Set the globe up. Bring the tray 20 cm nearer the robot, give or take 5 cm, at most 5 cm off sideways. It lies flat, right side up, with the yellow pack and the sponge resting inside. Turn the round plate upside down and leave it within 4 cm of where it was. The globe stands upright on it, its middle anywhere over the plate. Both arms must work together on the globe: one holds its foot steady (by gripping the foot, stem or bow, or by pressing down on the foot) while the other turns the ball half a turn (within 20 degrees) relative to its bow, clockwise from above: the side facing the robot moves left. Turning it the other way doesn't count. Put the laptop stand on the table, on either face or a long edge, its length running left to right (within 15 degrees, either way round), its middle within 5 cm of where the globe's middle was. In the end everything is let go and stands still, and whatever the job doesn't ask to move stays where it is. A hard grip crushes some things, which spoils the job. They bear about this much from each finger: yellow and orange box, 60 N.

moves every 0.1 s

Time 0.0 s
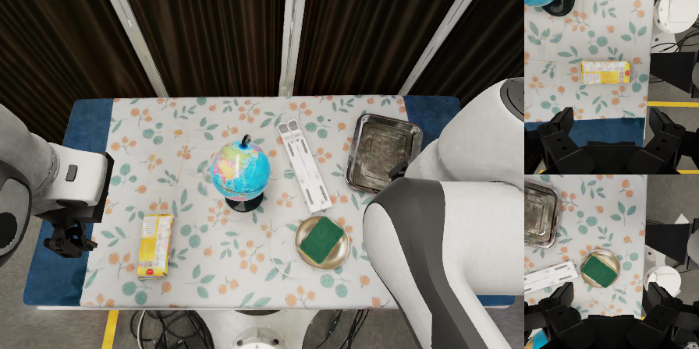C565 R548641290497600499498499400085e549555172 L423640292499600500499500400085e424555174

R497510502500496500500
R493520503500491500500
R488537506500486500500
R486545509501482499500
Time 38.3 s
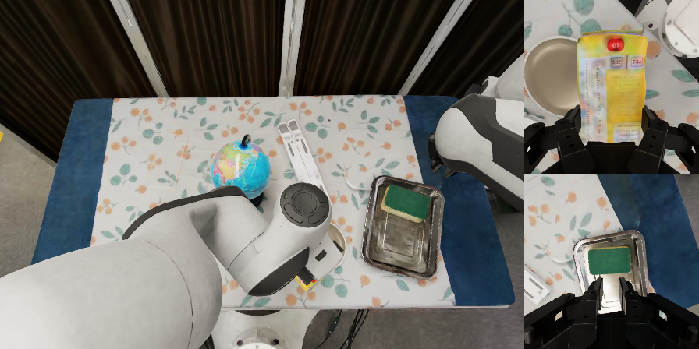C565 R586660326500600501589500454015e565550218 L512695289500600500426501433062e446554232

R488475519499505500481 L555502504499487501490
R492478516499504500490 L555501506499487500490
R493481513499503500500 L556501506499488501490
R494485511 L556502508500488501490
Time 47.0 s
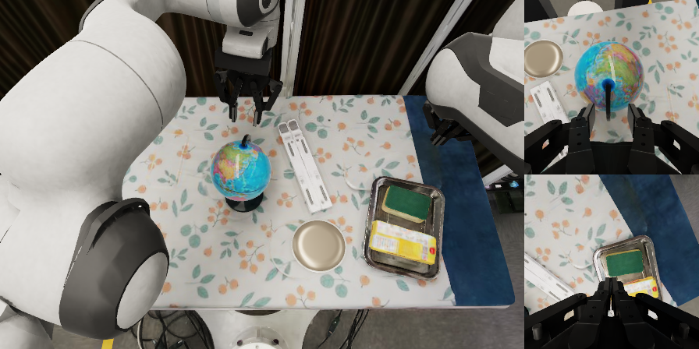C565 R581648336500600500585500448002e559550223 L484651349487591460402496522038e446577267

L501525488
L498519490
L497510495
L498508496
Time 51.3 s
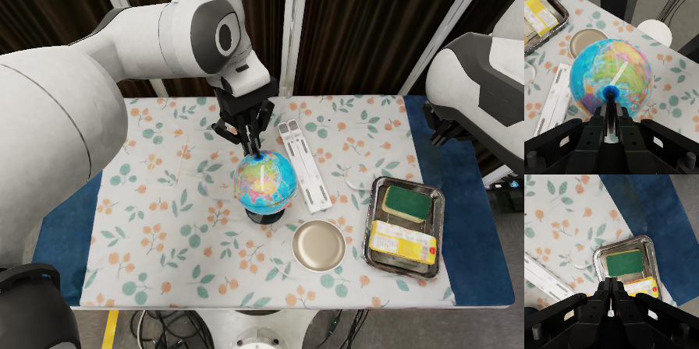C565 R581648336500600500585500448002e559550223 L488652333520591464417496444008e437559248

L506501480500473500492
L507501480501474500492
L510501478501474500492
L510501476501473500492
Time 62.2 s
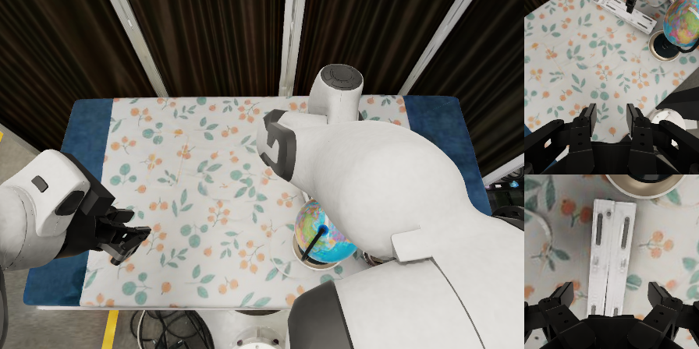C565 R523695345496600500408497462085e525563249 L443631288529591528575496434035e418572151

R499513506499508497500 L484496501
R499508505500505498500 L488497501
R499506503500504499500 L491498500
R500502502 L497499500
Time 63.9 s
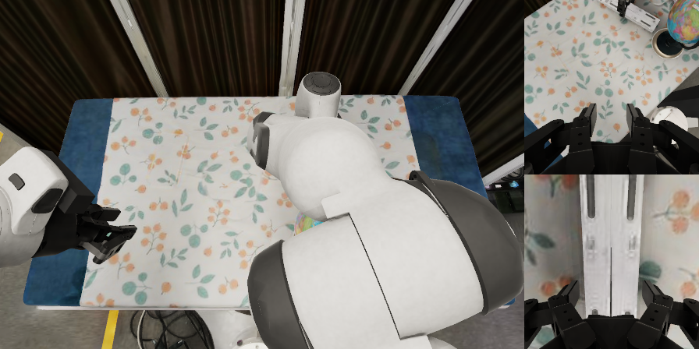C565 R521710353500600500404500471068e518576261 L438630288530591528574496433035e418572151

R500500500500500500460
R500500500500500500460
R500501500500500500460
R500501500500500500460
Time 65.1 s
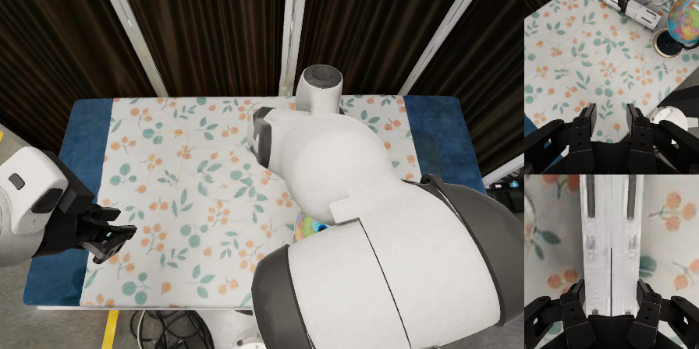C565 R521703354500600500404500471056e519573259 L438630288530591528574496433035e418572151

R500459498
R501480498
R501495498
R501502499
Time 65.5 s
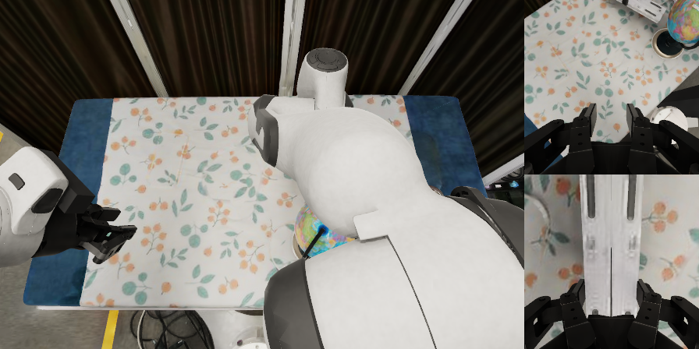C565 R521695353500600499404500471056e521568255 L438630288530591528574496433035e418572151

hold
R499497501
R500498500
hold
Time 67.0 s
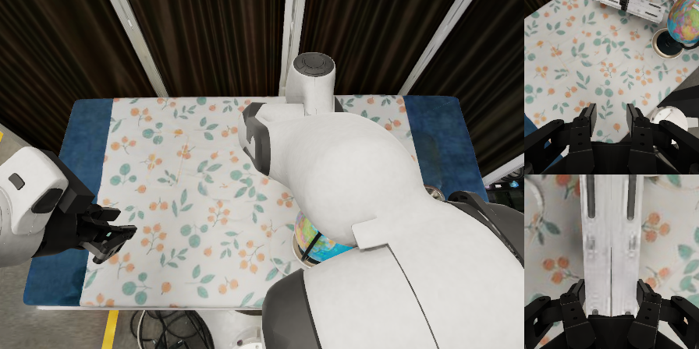C565 R513695350500600499414499449056e521567253 L438630288530591528574496433035e418572151

R465501483501468500490
R463501481501464500490
R463501481500466500490
R465501483500468500490
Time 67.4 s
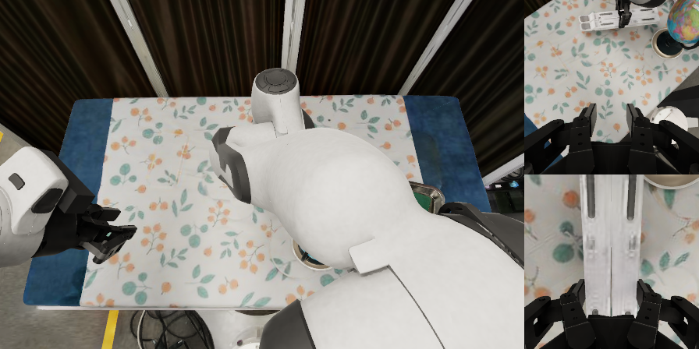C565 R497696342500600499451499413056e520565249 L438630288530591528574496433035e418572151

R468501486500470500490
R470500487501472500490
R476502489501477500490
R480504490500481500490
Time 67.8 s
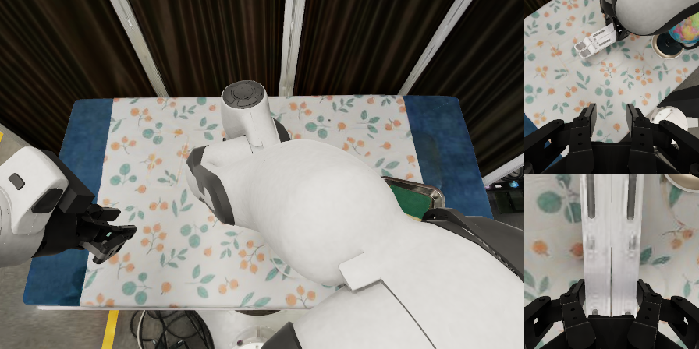C565 R485696336500600500488500401056e519564247 L438630288530591528574496433035e418572151

R485511493500486500490
R488515495500489500490
R494522499501493500490
R498523501
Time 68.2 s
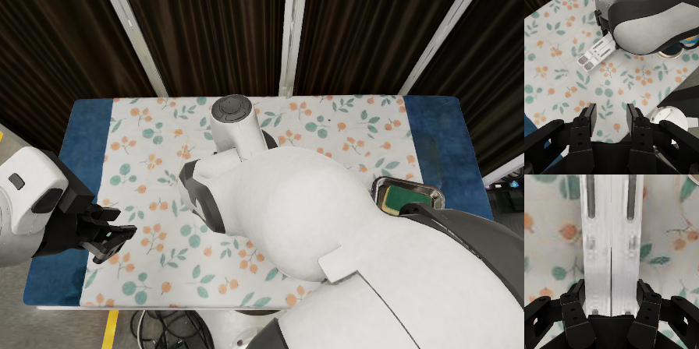C565 R481703333501600500502500400056e517567249 L438630288530591528574496433035e418572151

R500521503
R499518502
R497511502
R498508502
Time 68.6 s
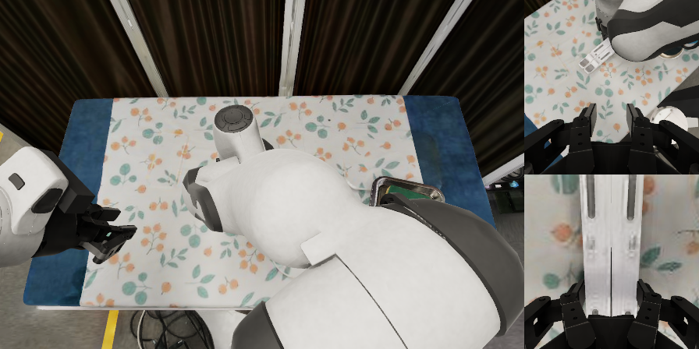C565 R481709334501600500502500400056e515570252 L438630288530591528574496433035e418572151

R499504502
R499502502
hold
hold
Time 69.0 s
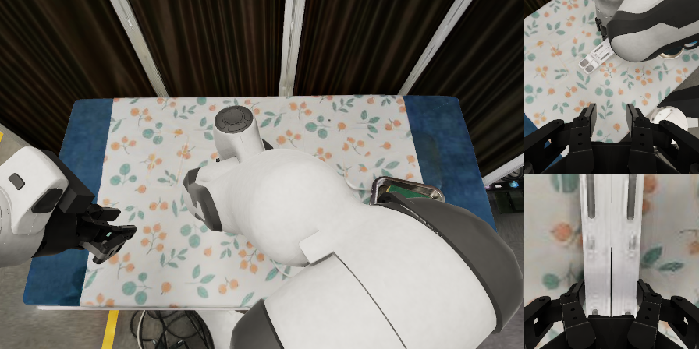C565 R481709334500600500502500400056e514570253 L438630288530591528574496433035e418572151

hold
hold
R500500501500500500523
R500500500500500500523
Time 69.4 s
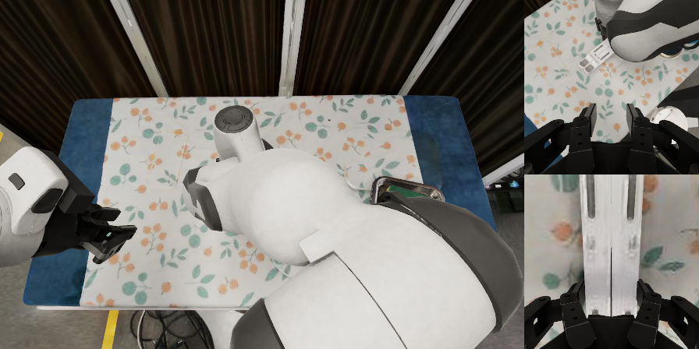C565 R481709334500600500502500400056e514570253 L438630288530591528574496433035e418572151

R500500500500500500523
R500500500500500500516
R500490500500500500507
R500481500
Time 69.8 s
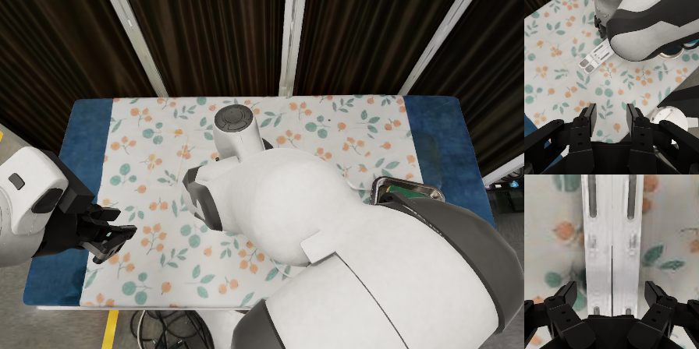C565 R481707334500600500502500400078e515569252 L438630288530591528574496433035e418572151

R501467499
R502461498
R502462497
R502465497
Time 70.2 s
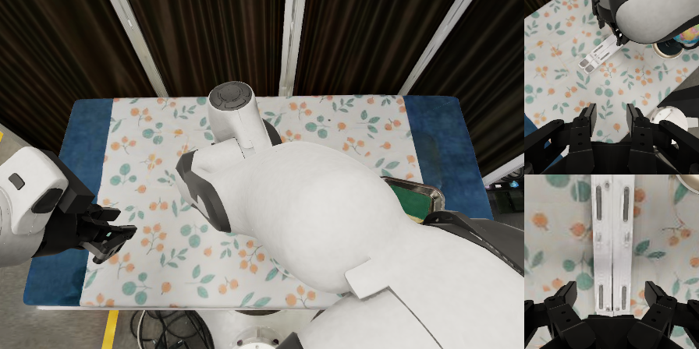C565 R481692334499600500502500400078e520563246 L438630288530591528574496433035e418572151

R502471498
R502474499
R501478499
R501480499
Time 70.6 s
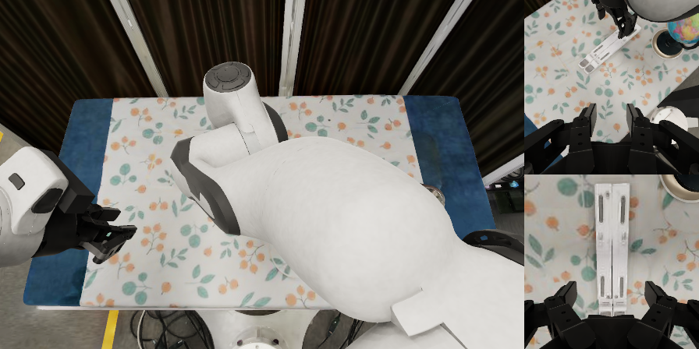C565 R481681334500600500502500400078e524559241 L438630288530591528574496433035e418572151

R501483498
R501486499
R501490499
R501493499
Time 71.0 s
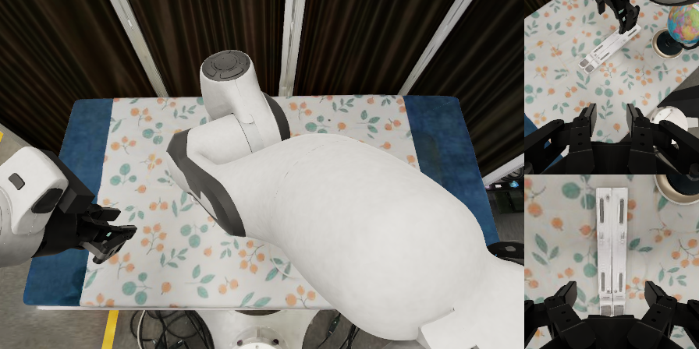C565 R481676334500600500502500400078e526557240 L438630288530591528574496433035e418572151

R501497499
hold
hold
hold
hold
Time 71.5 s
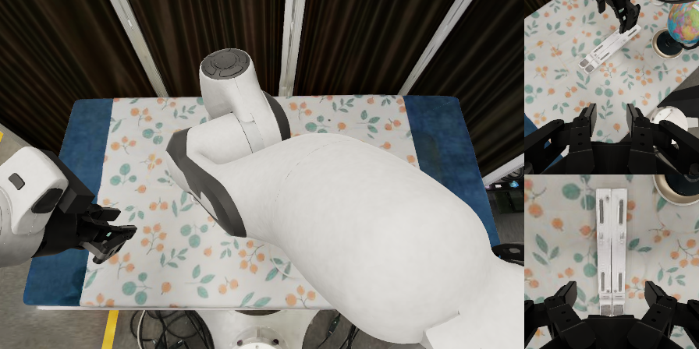C565 R481676334500600500502500400078e526557239 L438630288530591528574496433035e418572151

hold
hold
hold
hold
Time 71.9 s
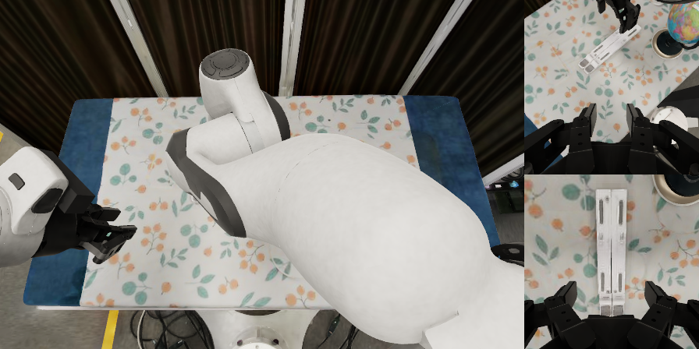C565 R481676334500600500502500400078e526557239 L438630288530591528574496433035e418572151

hold
hold
hold
hold
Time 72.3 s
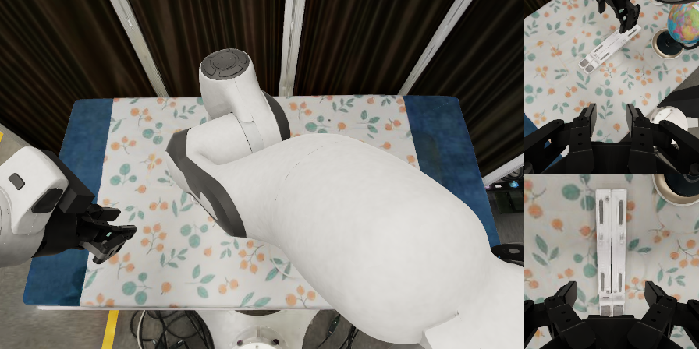C565 R481676334500600500502500400078e526557239 L438630288530591528574496433035e418572151

hold
hold
hold
hold
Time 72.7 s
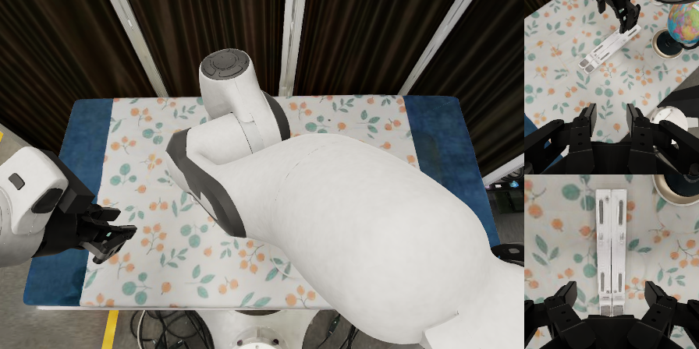C565 R481676334500600500502500400078e526557239 L438630288530591528574496433035e418572151

done
